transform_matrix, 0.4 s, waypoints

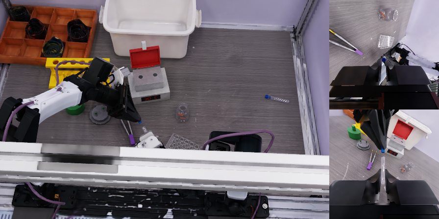R 181 -21 101, 89 44 -11, 45 -84 30, 11. L 238 26 137, 6 -76 -65, -4 -65 76, 11. Camera -391 -88 1284, 50 2 -87, 5 -100 0
right matrix: -0.047 0.455 0.889 0.181 0.317 -0.838 0.445 -0.021 0.947 0.303 -0.105 0.101; gripper: 0.011
left matrix: 0.998 -0.038 0.059 0.238 0.020 -0.649 -0.761 0.026 0.067 0.760 -0.646 0.137; gripper: 0.011

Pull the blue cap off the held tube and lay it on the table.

right gripper: 0.000
left matrix: 0.828 -0.509 0.237 0.276 -0.229 -0.692 -0.684 0.013 0.512 0.512 -0.690 0.092; gripper: 0.000
